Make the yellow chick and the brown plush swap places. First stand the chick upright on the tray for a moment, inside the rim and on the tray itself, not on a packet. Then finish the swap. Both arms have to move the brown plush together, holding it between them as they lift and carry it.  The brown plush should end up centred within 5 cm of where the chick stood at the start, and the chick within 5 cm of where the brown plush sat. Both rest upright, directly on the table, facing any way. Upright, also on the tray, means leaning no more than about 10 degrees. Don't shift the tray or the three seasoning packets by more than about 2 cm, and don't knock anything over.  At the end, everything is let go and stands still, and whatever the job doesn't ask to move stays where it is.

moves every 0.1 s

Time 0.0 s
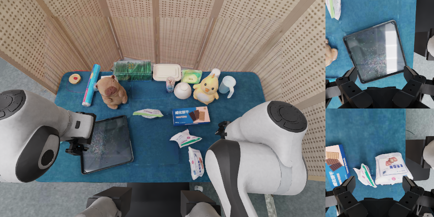C569 R554650267497600495493495400085e549562153 L427648276500600500496500400085e424562157

R502501512500492500500 L489502500500499498500
R504503525501484500500 L479503500500498495500
R507506547501478500500 L463506500501498493500
R510510566500474500500 L450508501501498492500
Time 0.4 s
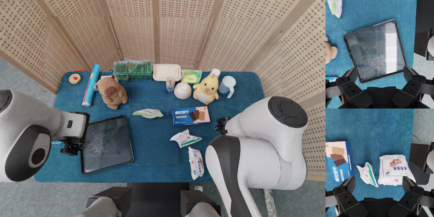C569 R554649271497600498504498400085e550561155 L423648276503600500498500400085e423562157

R513515578499473499500 L443511501501498491500
R514518585498472499500 L441513500501498492500
R515520588498472499500 L442514501500499492500
R515520589498472498500 L443514502500499493500
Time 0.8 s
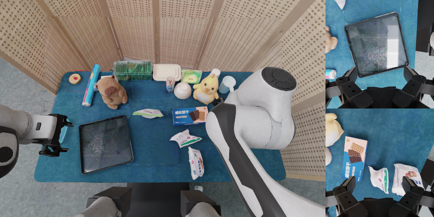C569 R557652294497600499532500405085e552555180 L405650275514599503503502400085e422562159

R515520590498472498500 L443513504500499493500
R515519590499472498500 L441513505500499493500
R515520590499472498500 L440513505499499493500
R514520589499472499500 L440513505499499493500
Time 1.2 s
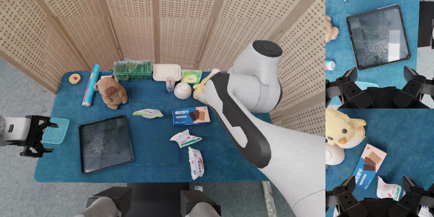C569 R561655315499600499554500416085e552555201 L391652275520598505505504400085e420560163

R513521589499472500500 L440513506499499492500
R511522589499472501500 L441513507499499491500
R511523589499472501500 L442513507499499491500
R512523588499472501500 L442513506498499491500
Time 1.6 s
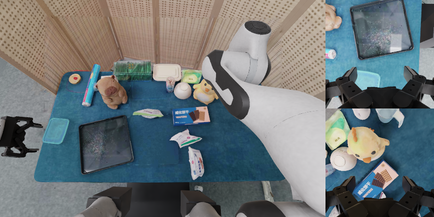C569 R565660341502600501577499436085e552563225 L371655275528596507509505400085e416557175

R510521575498476501500 L449512505498499491500
R508518563498480502500 L455510505498499490500
R503513542498487503500 L471508506498500493500
R500508525498492503500 L484506506497501495500
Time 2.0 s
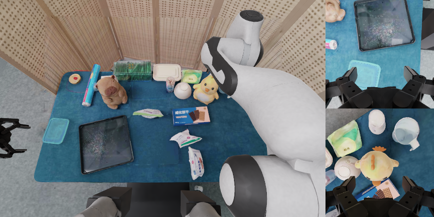C569 R568664357503600502587498451085e553572240 L358658275535593508512505401085e412555186

R498504513498495503500 L495504506497502497500
R497502506498497503500 L501502506498502497500
R497502503498498503500 L502501504499502498500
R497503502498498503500 L502501502499502498500
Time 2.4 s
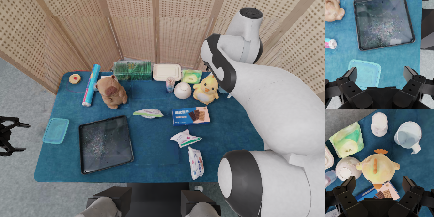C569 R568664359502600501588499453085e553574242 L358658276535593507511503401085e412555190

R498504502498499502500
R499504502
R499503501
hold
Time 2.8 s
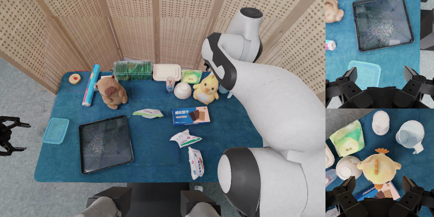C569 R568665360500600500589500454085e553576243 L358658276537593506510502401085e412555192

hold
R500498499
R500498499
R500498499
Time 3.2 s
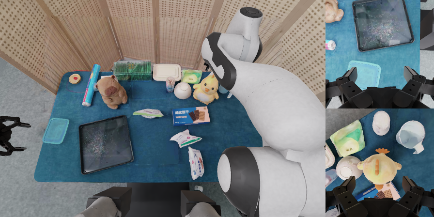C569 R568665360500600500589500454085e553576244 L358659276537593505510502400085e412555192

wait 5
R501514499500502500500
R502528500500503500500
R502542500500504500500
R503552502501505500500
R502548503502504500500
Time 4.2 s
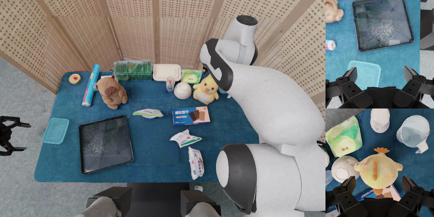C569 R568674359500600498588499453085e554578246 L358659276537593505510502400085e412555192

R501539504502504500500
R500524504503503500500
R500512504503503500500
R499505504503503499500
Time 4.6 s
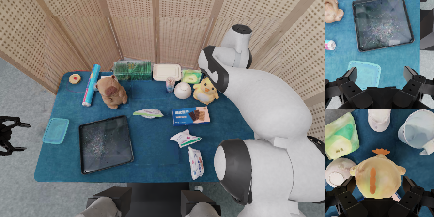C569 R568682359500600497588499452085e554580248 L358658276537593505510502400085e412555192

R499503504503503499500
R499503504503503499500
R499503504503502499500
R499503502502502499460
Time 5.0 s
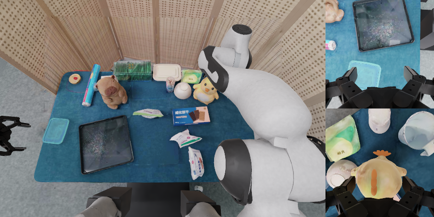C569 R568682360500600499587500451083e554580248 L358658276537593506510502400085e412555192

R499502500501501500460
R500500499501501500460
R499501497500500500460
R498496498500500500460
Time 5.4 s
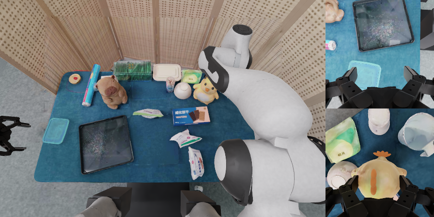C569 R569681361500600500586500450073e554580248 L358658276537593506510502400085e412555192

R498492498500500500460
R498480497
R498468497
R499454497
R499444496
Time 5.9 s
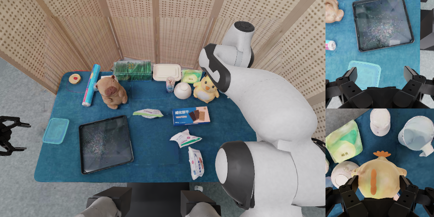C569 R568676361500600501586501450073e554578246 L358658276537593506510502400085e412555192

R500454495
R501468495
R501482495
R501491495497499499490
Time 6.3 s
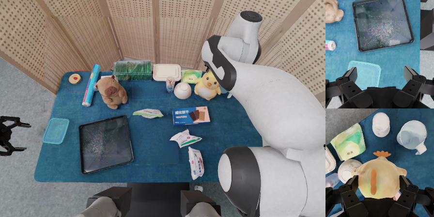C569 R568668361499600502586502450072e554576244 L358658276537593506510502400085e412555192

R502494496497499499490
R502493498
R502494500
R503495501
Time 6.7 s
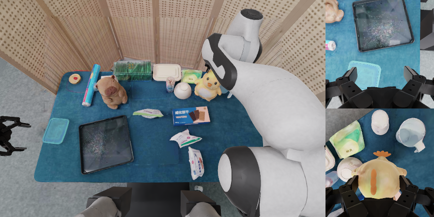C569 R568666360499600500586501450072e554576244 L358658276537593506510502400085e412555191

R502498500
hold
hold
hold
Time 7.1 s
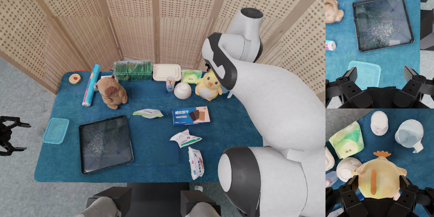C569 R568666360500600500587500450072e554576244 L358658276537593506510502400085e412555191

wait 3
R499491500
R498480499
R492461496500501500490
R486445492500502500490
R469439483500506500490
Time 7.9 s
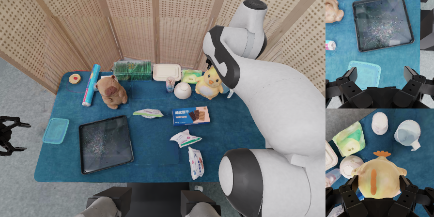C569 R566657359500600499586500449072e553574242 L358658276537593506510502401085e412555191

R454439474500509501490
R438454465500511501490
R429470458500512500490
R425488452499513500490
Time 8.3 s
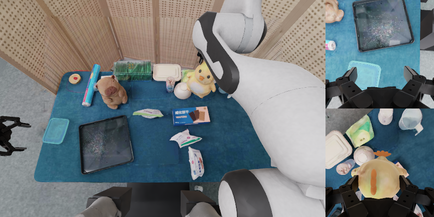C569 R549642353499600499581501441072e549568233 L358658276537593506510502401085e412555191

R426498447499513500490
R428503446499514500490
R430503448501514501490
R431502451502514501490
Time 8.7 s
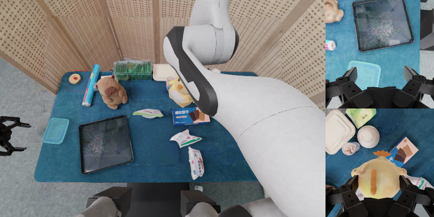C569 R525642339498600496572498431072e545562224 L358658276537593505510502400085e412555191

R431501452503514501490
R431501453503514501490
R431501453503514501490
R431501454503514501490
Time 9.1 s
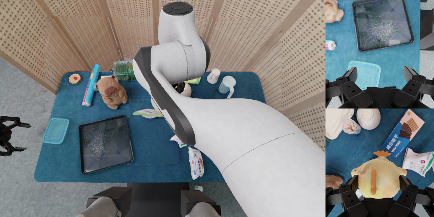C569 R506642328498600496564498423072e542559217 L358658276537593505510502400085e412555191

R431501455503514502490
R431501457503514502490
R430501457503514503490
R430501458503514503490
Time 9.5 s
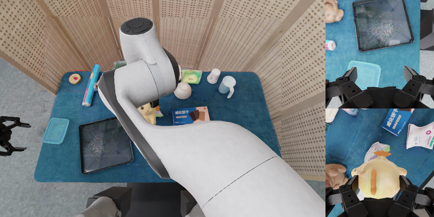C569 R484642315498600496554498416072e539558212 L358658276537593505510502400085e412555191

R429501458502514503490
R429501459502515503490
R428501459502515503490
R428507461502515504490
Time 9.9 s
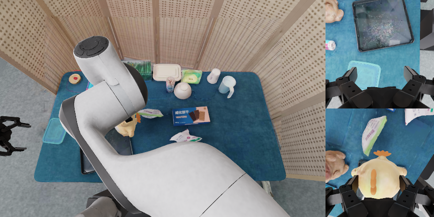C569 R459642300497600497540499409072e535558209 L358658276537593505510502400085e412555191

R427512463501514504490
R432529469501514503490
R436544474501514503490
R450563484501512503490
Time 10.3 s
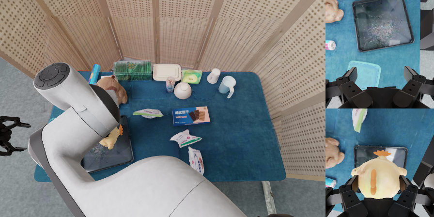C569 R440648288495600498528500404072e530559210 L358658276537593505510502400085e412555191

R462577490501510502490
R478578497500507502490
R489573502500504502490
R494557504501503502490
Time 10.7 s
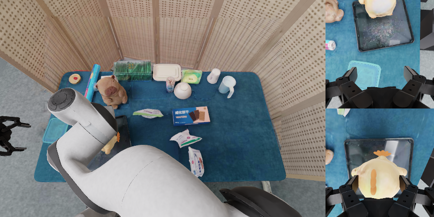C569 R433668285495600497523498403072e525563217 L358658276537593506510502401085e412555191

R496543505502502502490
R497529504502502502490
R498519504503502502490
R498511504503501502490
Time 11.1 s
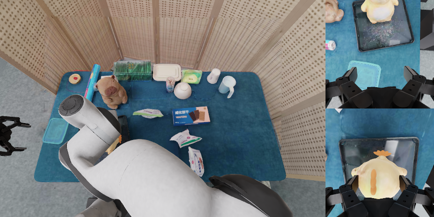C569 R433679285495600497522498403072e522566221 L358658276537593506510502401085e412555191

R499507504503501502490
R499505503502501502490
R499504503502501502490
R499504503502501502490
R499504503502501502490
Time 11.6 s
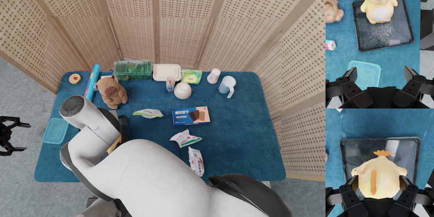C569 R433679286495600498522499403072e522566221 L358658276537593506510502401085e412555191

R499504502
R500503500
hold
hold
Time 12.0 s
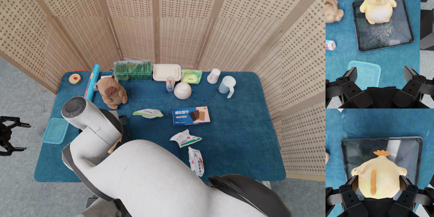C569 R433680286494600499522500402072e522566221 L358658276537593506510502401085e412555191

hold
hold
hold
R500500499500501500514
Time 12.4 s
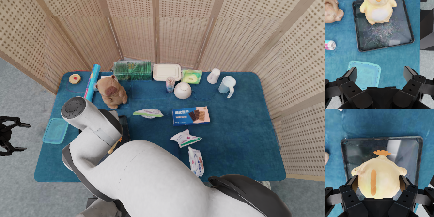C569 R432680286494600499522501402072e522566221 L358658276537593506510502401085e412555191

R500500499500501500513
R500496500500500500513
R501492499500500500506
R501479499
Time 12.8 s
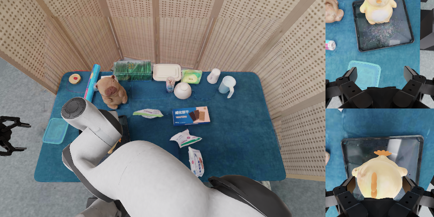C569 R432680286493600500521501402085e522566220 L358658276537593506510502401085e412555191

R502467499
R503450501 L503501510501499497500
R504437501 L507502519501499494500
R510440520496500500500 L513505536501498492500
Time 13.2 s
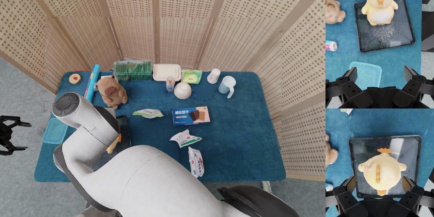C569 R432668288492600503520504402085e524564217 L359658278539592507512503401085e412555193

R515448539495499503500 L517507549500498491500
R521468559494498507500 L520510564499499490500
R524486571493497511500 L522511574499500490500
R523499575492497514500 L523513580499501490500
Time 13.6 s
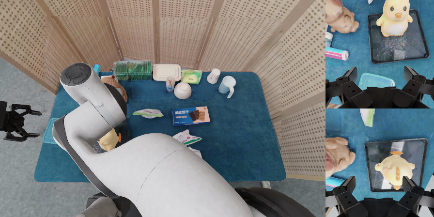C569 R439657304484599502518505402085e528563219 L367660294547588512517504401085e412556205

R518506577491496515500 L522515582499502491500
R512510577492496517500 L522518582499502491500
R508512578493495518500 L522520581499502491500
R504519577493495519500 L523525579499502490500
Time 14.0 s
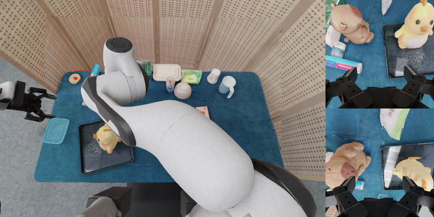C569 R447659325470595497517502401085e529569231 L376664315554584512519503402085e413561224

R502524576494495519500 L523529577500502490500
R499534573494495520500 L523536574500501490500
R496541569494495521500 L523542571500501490500
R492549563493495521500 L524549566500500490500
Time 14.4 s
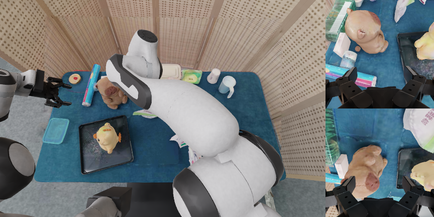C569 R451670345456590494516502401085e530582246 L384674334560579514520502402085e413570241

R490554559493495522500 L524554562500500489500
R487551549494495523500 L521552552500500490500
R487546542494495524500 L517548544500501492500
R488534532495495521500 L512538534501502494500
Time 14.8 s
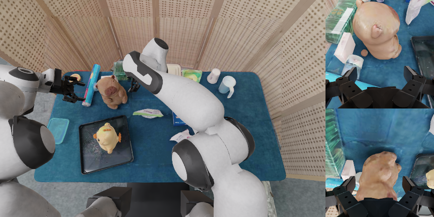C569 R450688358443581490517499401085e532600259 L392689346566574514522499402085e411581253

R489523526496495518500 L509528528502502496500
R490507519498496514500 L505516522502502497500
R491495513499496511500 L502507517503502498500
R493489508499496509500 L500503515503502498500
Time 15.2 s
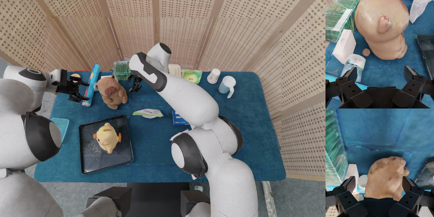C569 R449695362437577489517499401085e532611264 L393694349567573513521498402085e411586257

R495486505499496508500 L500501513503501498500
R497487503499496508500 L501501512503501498500
R498490502499496507500 L502502511502502498500
R499492503499497506500 L502503509502502498500
